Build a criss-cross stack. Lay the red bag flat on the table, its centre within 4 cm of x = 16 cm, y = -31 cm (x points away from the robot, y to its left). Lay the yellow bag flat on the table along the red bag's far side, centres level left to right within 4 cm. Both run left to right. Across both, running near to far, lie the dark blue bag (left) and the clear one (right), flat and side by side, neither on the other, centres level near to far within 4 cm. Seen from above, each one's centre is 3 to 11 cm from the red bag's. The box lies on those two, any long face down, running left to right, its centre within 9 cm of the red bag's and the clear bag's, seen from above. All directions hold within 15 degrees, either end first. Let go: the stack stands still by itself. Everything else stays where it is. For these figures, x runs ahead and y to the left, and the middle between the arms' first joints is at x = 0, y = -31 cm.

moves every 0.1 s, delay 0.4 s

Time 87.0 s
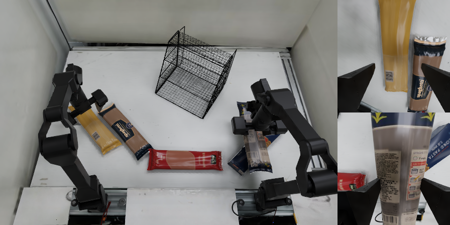C560 R581715345498600499600502499060 L419726368500600499577500564085

L500520500
L500513500500499500460
L500506500500499500460
L500501500500500500464
L500501499499500500478
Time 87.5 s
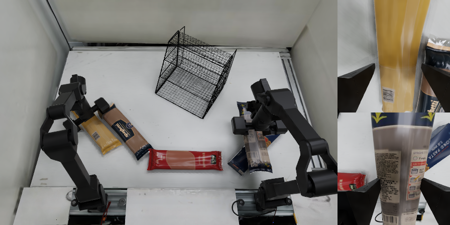C560 R581715345498600499600502499060 L418739368500600500576500565085

L500501499499500500480
L500501500500500500481
L500501500500500500481
hold
L501487499
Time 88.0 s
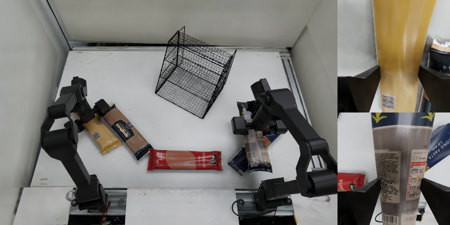C560 R581715345498600499600502499060 L418741368500600500575500566056

L501474499
L506456500501499500490
L511444499501497500490
L533455495501492500490
L550472492501488500490
L562489489501486499490
L563495489501485499490
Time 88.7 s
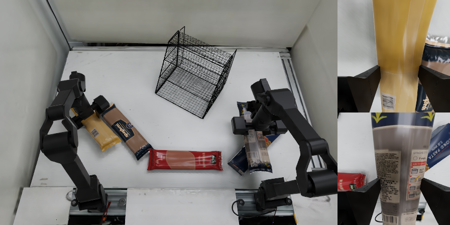C560 R581715345498600499600502499060 L420727368500600499574501567055

L564498489501485499490
L564498490501484499490
L563498489500484499490
L564497490500484498490
L564497490500484499490
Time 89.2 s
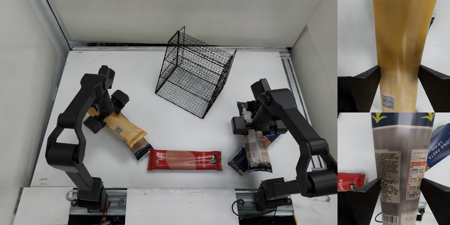C560 R581715345498600499600502499060 L449720362500600498557502582055

L564497490501484499490
L564497490501484499490
L564497490500484499490
L564497490500485499490
L564497490501485499490
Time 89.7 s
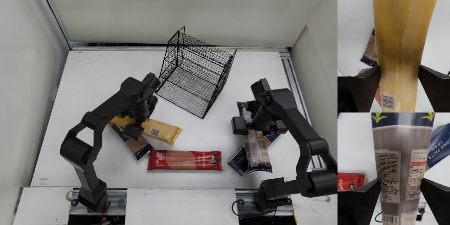C560 R581715345498600499600502499060 L481720356500600498533502594055

L555508491501487499490
L546519493500488499490
L527527498500493499490
L514528500501497499490
L504516501
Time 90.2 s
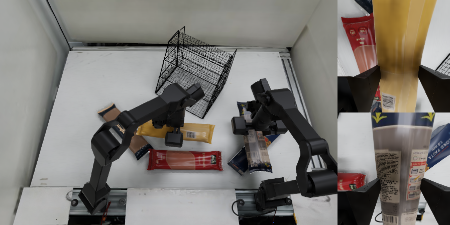C560 R581715345498600499600502499060 L512721350500600499507501600055

L502504501
L502496501
L501496501
L501497501
L501497501
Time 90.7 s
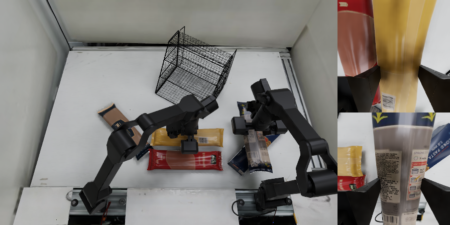C560 R581715345498600499600502499060 L519733349500600499501501600055

L501497501
hold
hold
hold
hold
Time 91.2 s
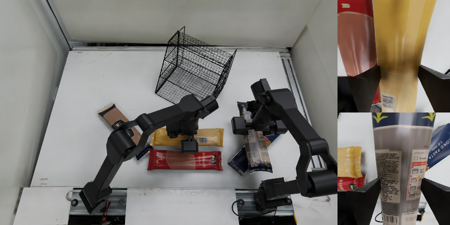C560 R581715345498600499600502499060 L519732349500600499501501600055

L500511501
L500521502
L500523501
L500521501
L500512500500500500518
L500506500499500500518
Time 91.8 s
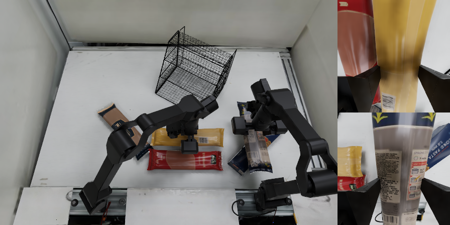C560 R581715345498600499600502499060 L519735349500600499501501600055

L499502500499500500516
L499502500
L499502499
L499502499
L499502500
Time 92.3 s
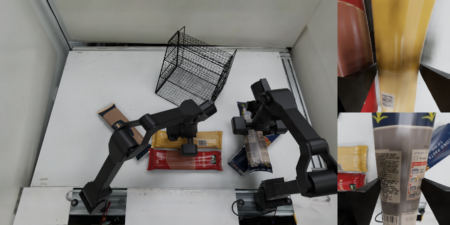C560 R581715345498600499600502499060 L519740350501600500501500600074

hold
L500486499
L500472499
R489500497 L491453502501503500513
R477500494 L482444503501506500513
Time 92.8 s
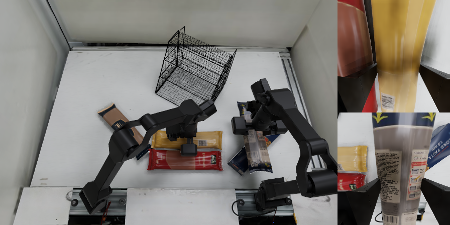C560 R581715345498600499600502499060 L519741350500600499501501600073

R460500488 L459460507501515500507
R449501485500500501490 L442482511501522501500
R442500484 L432498514501525501500
R442499484 L433499514501526501500
R441499486 L432501513500525501500
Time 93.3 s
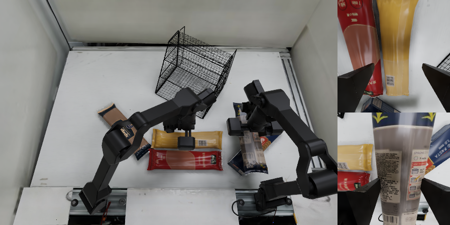C560 R573715342499600499600501499060 L512720351501600499510500599086

R440499488499500501490 L433501513500526501500
R444501500 L433500513501526501500
R447503510 L434500513501526501500
R466513512 L446500510501520501500
R483523509 L458500508501516501500
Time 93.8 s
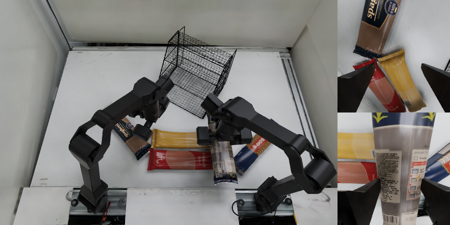C560 R543715335499600499600501499060 L477720358500600499552501585085

R496517504 L480500504500508500500
R500506501 L494500501
L501500500
hold
hold
